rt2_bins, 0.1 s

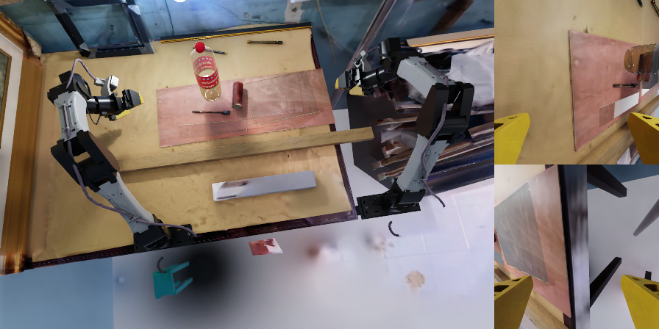R 446 -335 45, 18 59 -79, -4 -80 -60, 88. L 467 449 90, 25 -62 -74, -4 -77 64, 93. Camera -32 111 974, 25 -3 -97, -15 -99 0

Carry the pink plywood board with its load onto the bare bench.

0 129 128 126 128 128 128 0 128 128 128 127 128 128 1
